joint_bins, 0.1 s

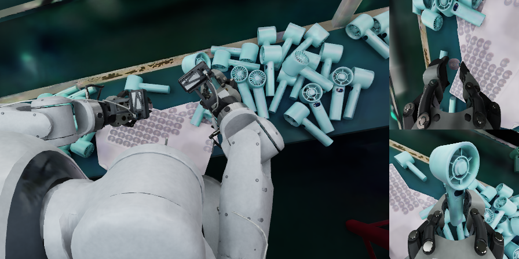R joints -131 -84 119 -130 -82 -39 15, 290 -310 178, 84 27 -47, 39 -90 17, 30. L joints 24 -70 12 -110 62 4 -47, 273 -118 136, 27 -58 -77, -91 9 -39, 18. Camera 12 -343 800, 24 14 -96, -15 -97 -18

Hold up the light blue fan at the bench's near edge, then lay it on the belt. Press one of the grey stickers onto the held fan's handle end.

139 129 126 133 144 128 138 22 130 132 126 127 131 134 135 33
